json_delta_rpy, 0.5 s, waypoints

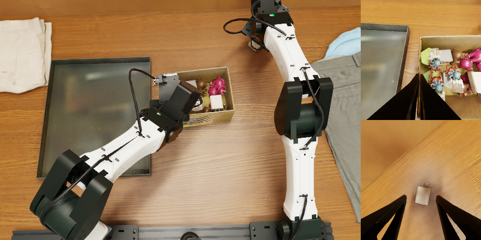R 609 -237 65, 49 -21 -84, -60 -78 -15, 59. L 370 60 90, 65 5 -76, 6 -100 -1, 5. Camera 17 29 898, 34 0 -94, -2 -100 -1

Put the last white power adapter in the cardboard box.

{"right": {"position": {"x": -5.5, "y": 0.4, "z": -57.0}, "rotation": {"roll": -4.4, "pitch": -2.2, "yaw": -9.7}, "grip": 0.64}, "left": {"position": {"x": -0.2, "y": -0.2, "z": -0.1}, "rotation": {"roll": -0.1, "pitch": 0.0, "yaw": 0.0}, "grip": 0.00}}
